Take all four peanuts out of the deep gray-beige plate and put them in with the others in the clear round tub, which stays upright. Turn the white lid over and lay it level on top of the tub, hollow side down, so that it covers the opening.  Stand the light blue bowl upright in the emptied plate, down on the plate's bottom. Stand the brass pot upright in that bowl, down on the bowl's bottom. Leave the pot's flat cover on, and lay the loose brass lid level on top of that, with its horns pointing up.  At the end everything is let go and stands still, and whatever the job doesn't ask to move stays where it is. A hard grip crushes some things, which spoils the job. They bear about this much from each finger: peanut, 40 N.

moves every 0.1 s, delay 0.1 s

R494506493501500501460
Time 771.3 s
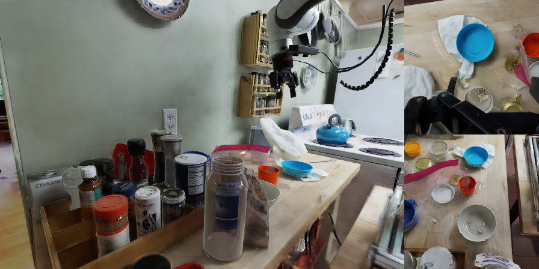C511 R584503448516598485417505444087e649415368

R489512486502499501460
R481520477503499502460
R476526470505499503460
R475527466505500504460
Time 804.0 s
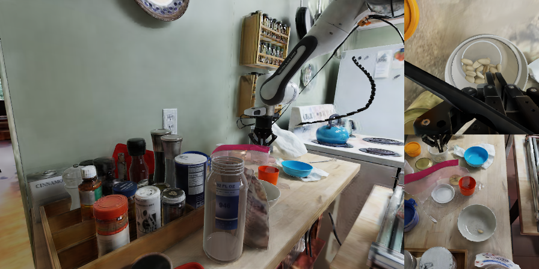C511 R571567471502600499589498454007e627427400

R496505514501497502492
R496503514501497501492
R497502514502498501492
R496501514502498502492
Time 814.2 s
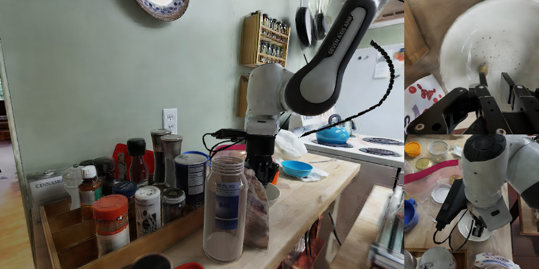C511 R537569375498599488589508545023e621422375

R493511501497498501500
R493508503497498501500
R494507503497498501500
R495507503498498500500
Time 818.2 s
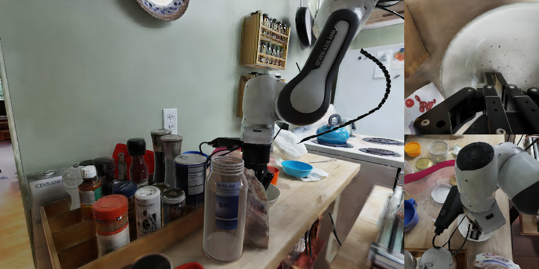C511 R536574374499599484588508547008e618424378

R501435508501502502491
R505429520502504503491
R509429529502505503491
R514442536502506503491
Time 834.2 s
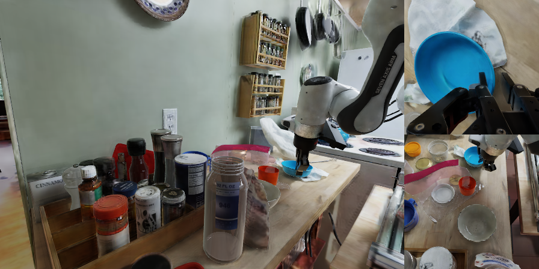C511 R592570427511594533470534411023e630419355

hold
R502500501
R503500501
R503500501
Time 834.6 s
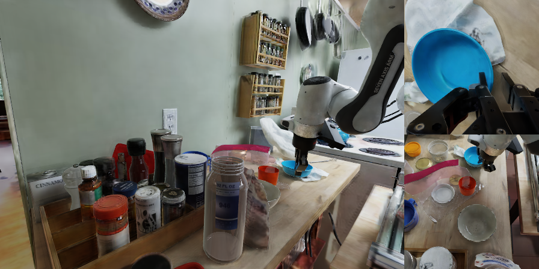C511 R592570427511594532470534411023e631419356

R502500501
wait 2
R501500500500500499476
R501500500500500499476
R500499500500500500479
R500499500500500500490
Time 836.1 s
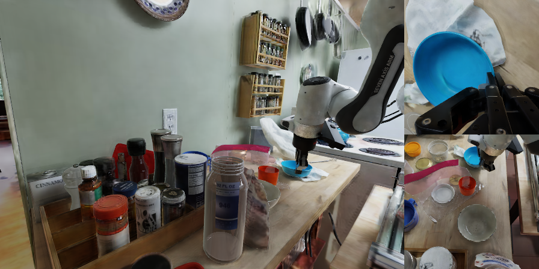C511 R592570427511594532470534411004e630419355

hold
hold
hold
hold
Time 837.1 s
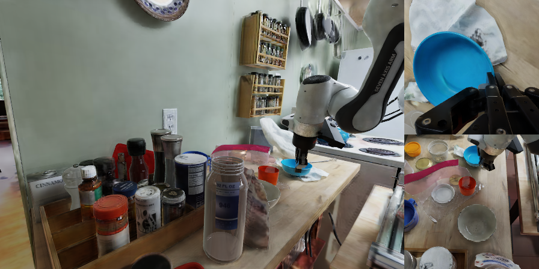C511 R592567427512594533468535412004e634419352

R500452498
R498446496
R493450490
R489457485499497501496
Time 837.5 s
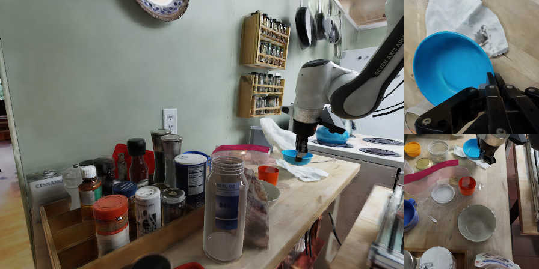C511 R590554426512594533468535412004e646419342

R483467478498497501496
R478476472496498500496
R475481470495498500496
R472487467495499500496
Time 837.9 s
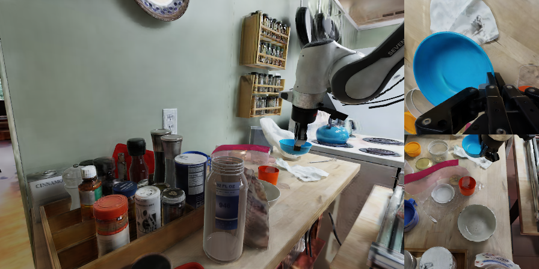C511 R584544419511593534469536412004e655422335

R469491465495500500496
R467494463495500500496
R475498471495501500496
R474501470494501500496
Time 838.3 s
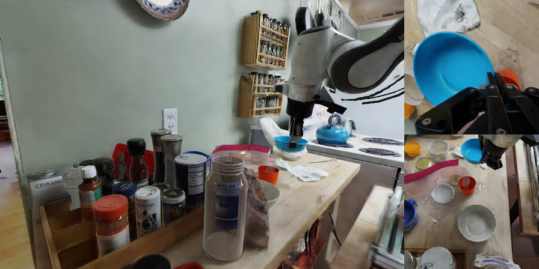C511 R574540410509593534470535411004e657422334

R472504469493501500496
R468505464493501499496
R473506470493501499496
R472506468493501499496
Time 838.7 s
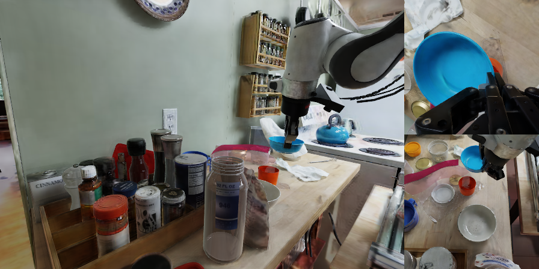C511 R567539402509594533470534411004e656421335

R470507467493501499496
R467507463493501499496
R473507470493501499496
R472508470493501499496
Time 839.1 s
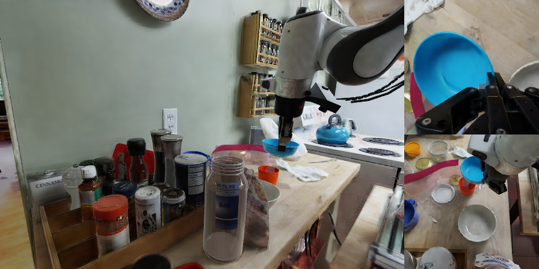C511 R558539393508595532470532410004e652420339

R471509470493501499496
R467509468494501499496
R473508476495501498496
R472511477495501498496
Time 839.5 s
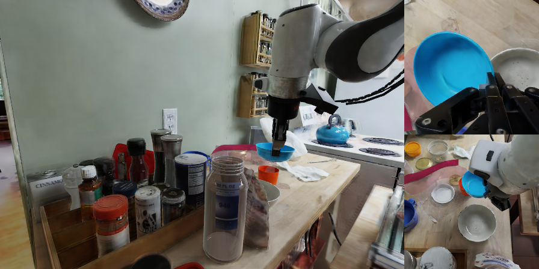C511 R550540384507595529469530410004e647419343

R470514476494501498496
R466516472494501498496
R472514477494501498496
R472519477493501498496
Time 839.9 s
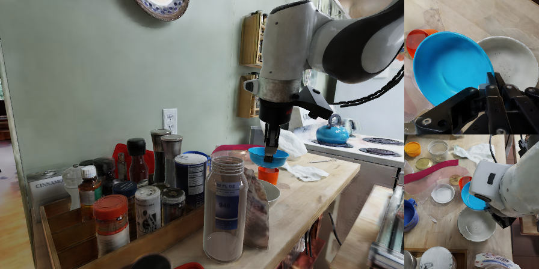C511 R542543376506595529470530410004e640418350

R472525478493502498496
R476523482493502498496
R480529484492502498496
R484533488492502498496
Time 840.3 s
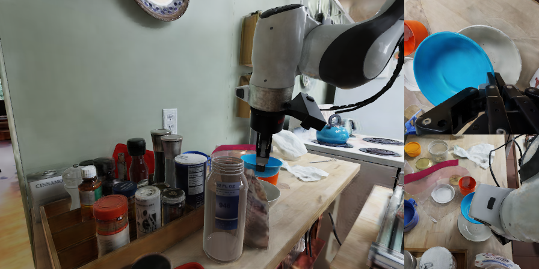C511 R536547371506595529469530410004e631418363

R490527492493501498496
R495529493493501497496
R497528496494501497496
R498527498496501498496
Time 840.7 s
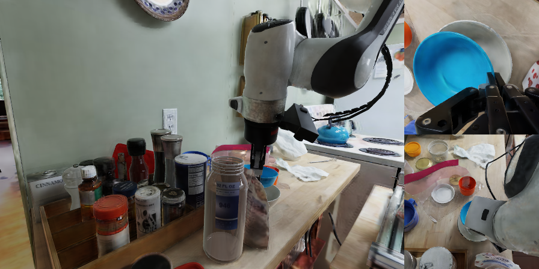C511 R534554370506596526469527409004e624421375

R498526498497500498496
R498523498497500498496
R498521498496500498496
R498519499496500498496
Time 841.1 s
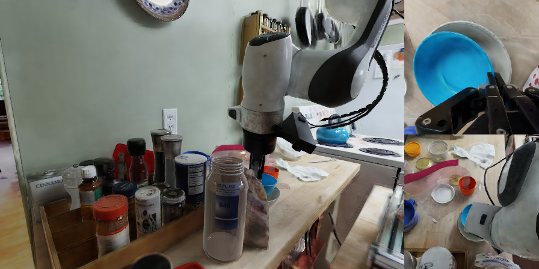C511 R534559369507596526469527409004e620423380

R498519500497500499496
R498519500497500499496
R499518499497500499496
R499515498497500499496
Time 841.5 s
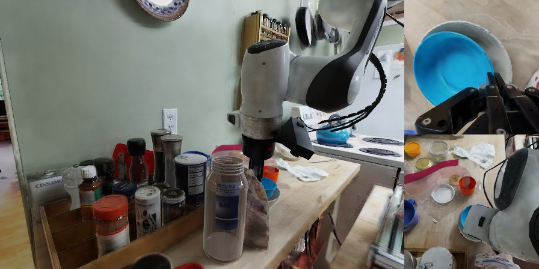C511 R534562370507596526469527409004e618425382

R498512498497500499496
R498510499497500499496
R498509499497500499496
R499509500497500499496
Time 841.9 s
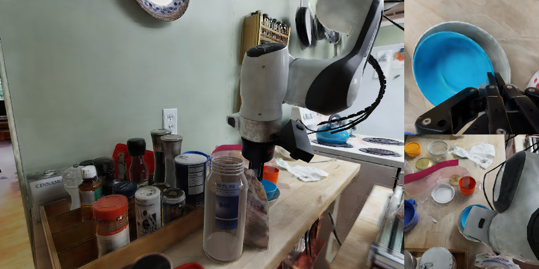C511 R534563369508596526468527409004e617425383

R499508499497500499496
R499507499
R499504499
hold
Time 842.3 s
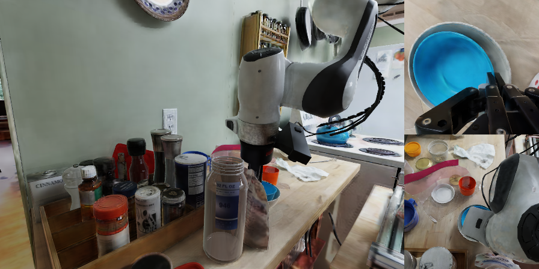C511 R534565369509597523468525409004e615426384

hold
R500498500
R500498501
R501498501
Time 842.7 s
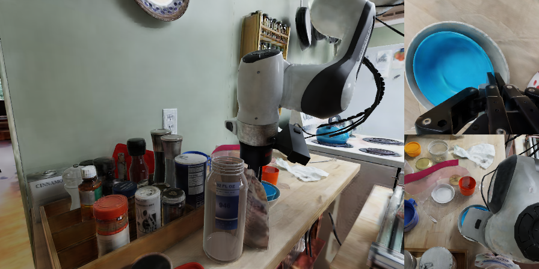C511 R533565369509597523468524408004e615427385

R501498501
R501498501
R501498501
R501498501
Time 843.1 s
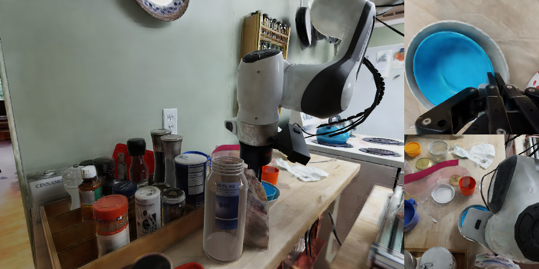C511 R533565369508597523469524408004e615427385

R501498501
R501498501
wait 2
R502500500
R502501499
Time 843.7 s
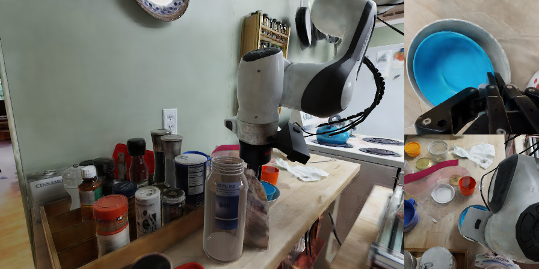C511 R533564369508597523469525408004e615426384

R502501499
R502501499
R503501500500500500514
R503500501500500500509
R502500501500500500508
R501499501
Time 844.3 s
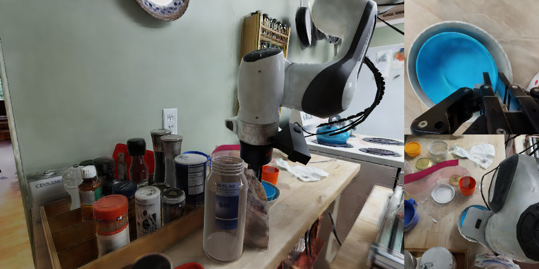C511 R534565369508597524469525408012e616426384

R501493500
R501487500
R500465501
R500444502
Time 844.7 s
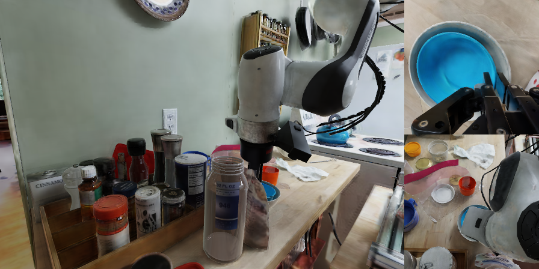C511 R533562368508597522469523408013e618424381

R501451504
R504465507504500500500
R506483507504500499500
R507495505
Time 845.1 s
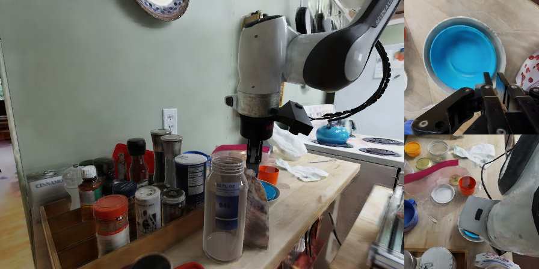C511 R532550368506597523468523408013e625420373

R506500505
R504501503
R502500502
hold
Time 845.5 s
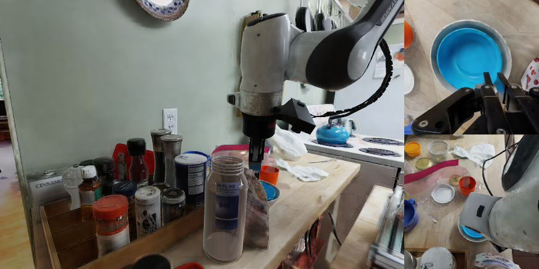C511 R534550370508597524468525408013e626420371

R499500497
R498500497
R498500497
R498500498
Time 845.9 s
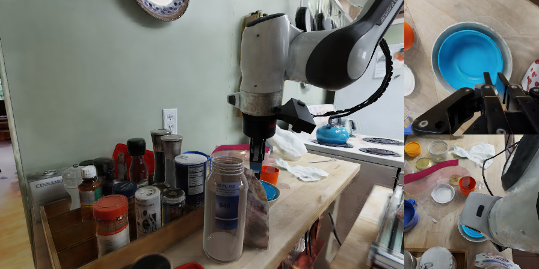C511 R534550370508597523469525408013e626420371

R498499499
R498499499
hold
hold
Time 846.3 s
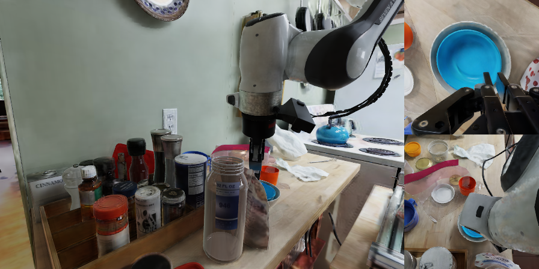C511 R534550370508597523469524408013e626420371

hold
hold
hold
R501500510500504501540
R502500520499508501540
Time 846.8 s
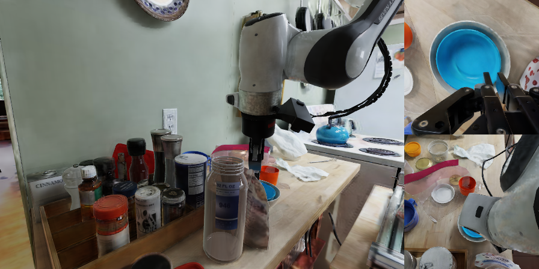C511 R534550370509597522468524408015e626420372

R503499535499513501540
R504498546498517502540
R504497548499518502540
R503497549499518503540
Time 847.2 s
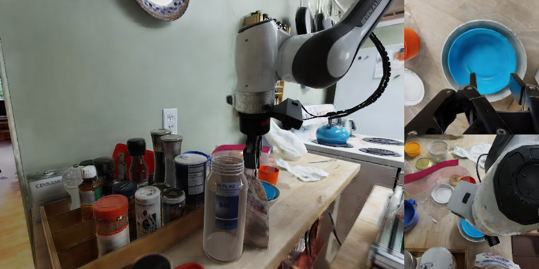C511 R535550380512598518455521413054e627420374

R503496549499518504533
R503496545499518504523
R503496547500518504514
R502497548500519504500
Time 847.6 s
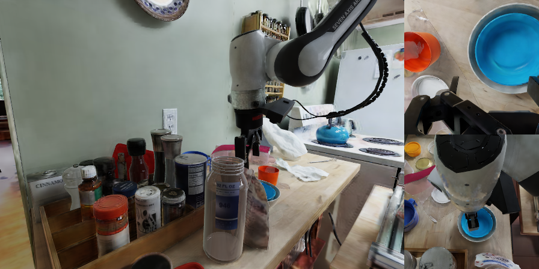C511 R537549393514598513441518422087e627420376

R502497545500519504500
R502498545500519505500
R502499546499520505500
R501500543499519505500
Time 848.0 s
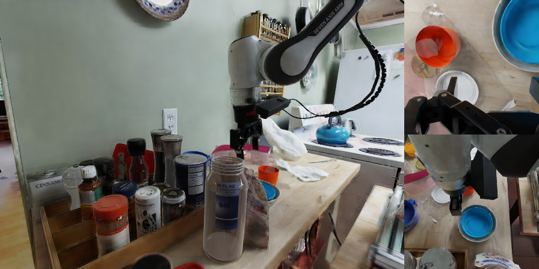C511 R538548407514599510427517434087e628420379

R500501544499520505500
R499502545499520505500
R498502543498519505500
R498503544498520505500
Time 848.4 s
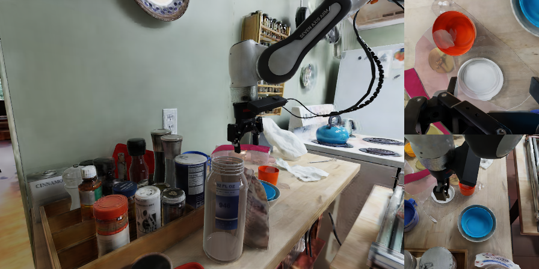C511 R540547421512599507416514448087e629421383

R499503546498521505500
R499503543499520505500
R499503544499520505500
R499503545499520505500
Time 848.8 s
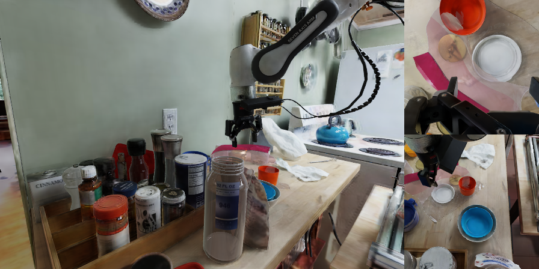C511 R541547434510599503407510464087e629422389

R499503543499519505500
R499503545499520505500
R499503547500521505500
R499503545500520505500
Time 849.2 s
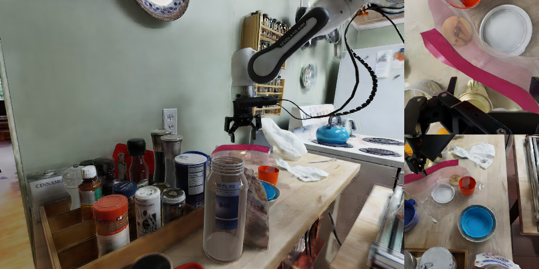C511 R542547447507600501402507482087e630424395

R499505544500519504500
R498506540500518504500
R498507536500516504500
R498507531500514503500
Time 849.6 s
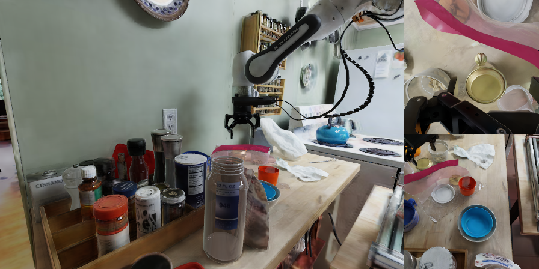C511 R543547459504600500400504499087e630426400

R498506524500511503500
R498508518500509502500
R498510514501507502500
R498512512501506502500
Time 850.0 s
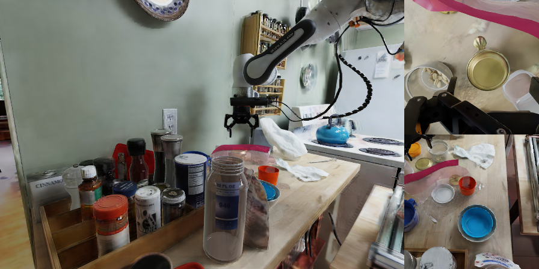C511 R543548465502600499400502507087e629428404

R498512511501506501500
R498512512502505501500
R498512513502505501500
R498513513502505502500
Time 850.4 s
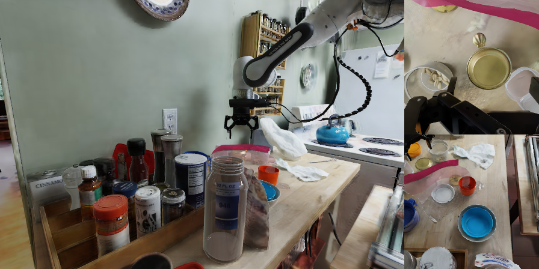C511 R544550466501600497401502510087e629430406

R498511511503504501500
R498509509503503501500
R498507507503502501500
R498505507503502500500
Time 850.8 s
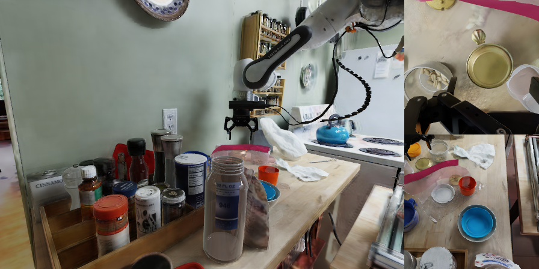C511 R544551467500600497401501512087e629430407

R498505506503501500500
R498505506503501500500
R498505505503501500500
R499504504
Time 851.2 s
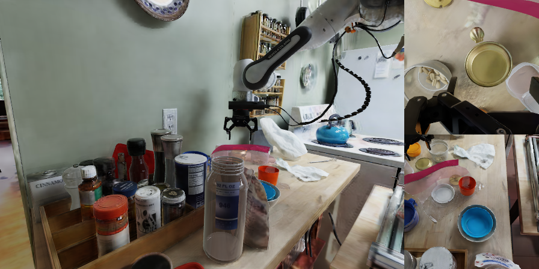C511 R543552469500600499401500513087e629431407

R500502502
hold
hold
hold
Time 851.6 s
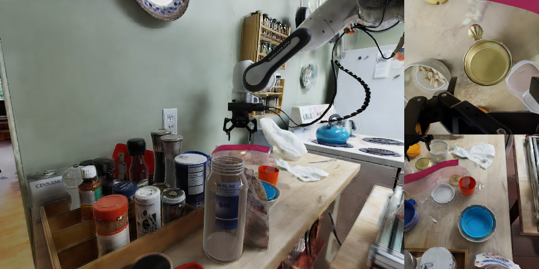C511 R543553469500600500401500514087e628431408

hold
R501511496
R500520493
R500524492
R501526492
R502524495
R502521497
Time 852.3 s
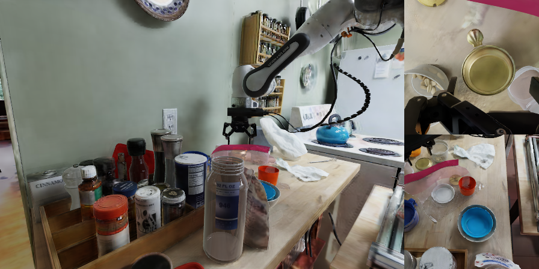C511 R543559468501600500401500514087e627433410

R502517498
R502515498
R501513497
R501512497
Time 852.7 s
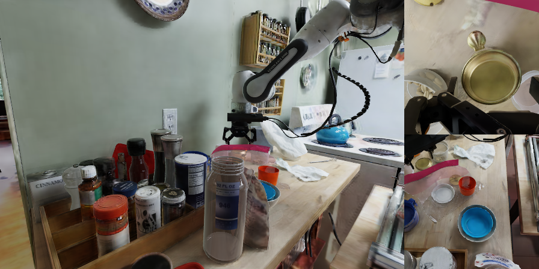C511 R543564468500600500401500514087e626435412

R501511497
R502510497
R502508498
R502505498
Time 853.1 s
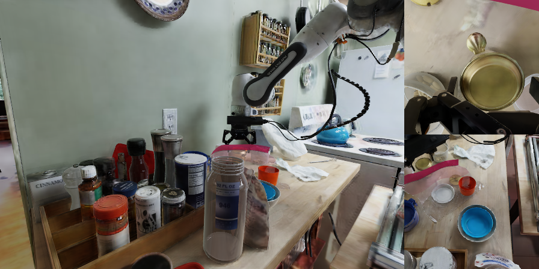C511 R543567468500600500401500514087e625436413

R502503498
R502502498
R502501498
R502501498
R502501498
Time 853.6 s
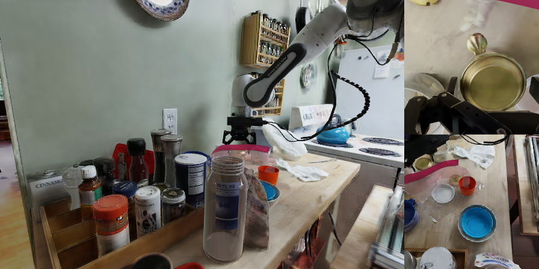C511 R543567467500600500401500514087e625436413

R502500498
hold
hold
hold
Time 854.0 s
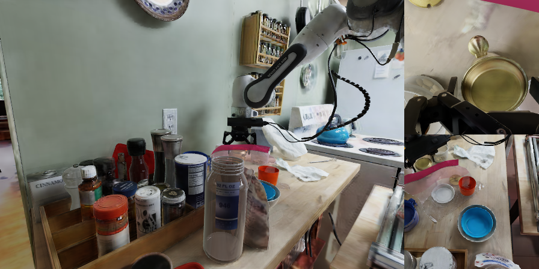C511 R543568467500600500401500514087e625436413

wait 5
R501499500500500500460
R501500500500500500460
R500500500500500500460
R500500500500500500460
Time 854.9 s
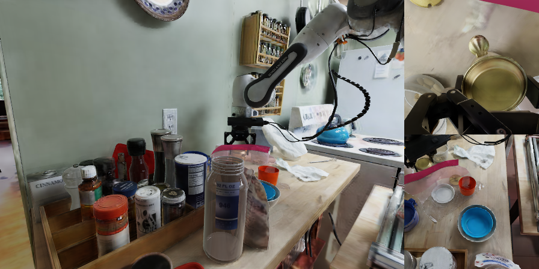C511 R543567467500600500401500514073e625436413

R500501500500500500460
R500501500500500500460
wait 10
R500494500
R500488500
R500475500
R500461500
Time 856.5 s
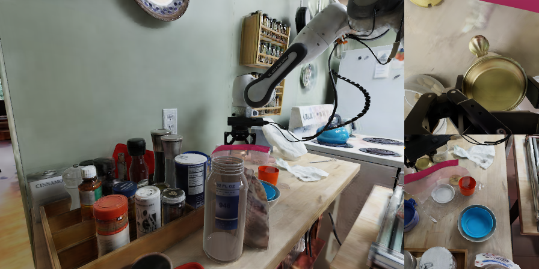C511 R543567467500600501401500514073e625435411

R500440498
R501425495
R501421487
R500425481498498500490
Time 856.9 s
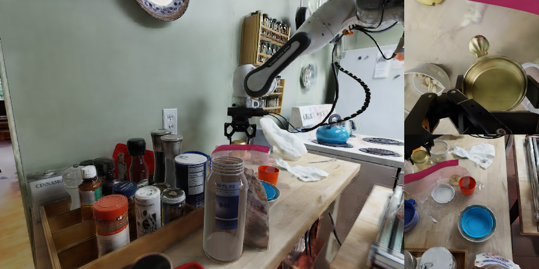C511 R543551468500600503401500516073e628430405

R499436468497497500490
R499446457497497500490
R501459449496497499490
R502469445497497499490
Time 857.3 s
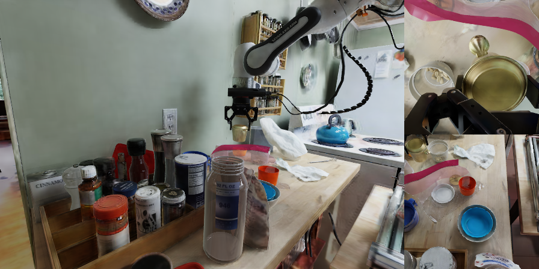C511 R541535460500600503401499516073e630423393

R503474444497497499490
R503481458497497500490
R502484457497498500490
R501486455497498500490
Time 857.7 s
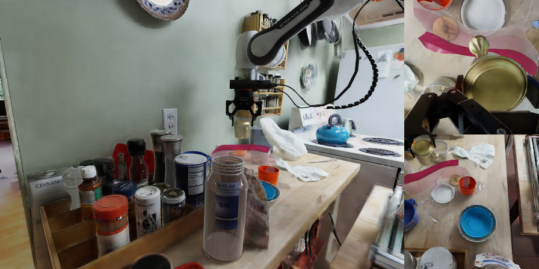C511 R541531447500600502401500515073e632420383

R499487448497498500490
R499488457498498500490
R499488455
R499489454
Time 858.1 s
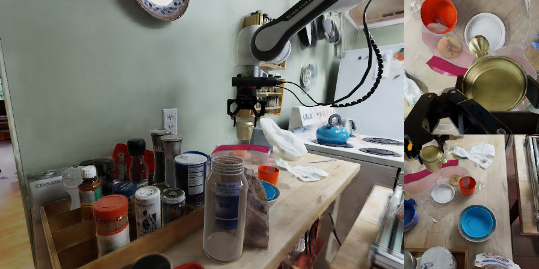C511 R541529436500600502401500514073e634418375

R498491448
R497492458
R497493456
R497494454
